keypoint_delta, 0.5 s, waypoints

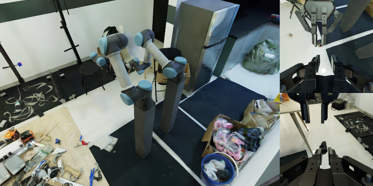R -268 1124 1459, -83 50 -26, -30 0 95, 13. L -326 1070 1417, 47 87 14, 34 -3 -94, 26. Camera 1265, 0 70 72, 100 0 0

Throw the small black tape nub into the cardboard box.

R584476557503514518514519494 L443498349492506495472513495
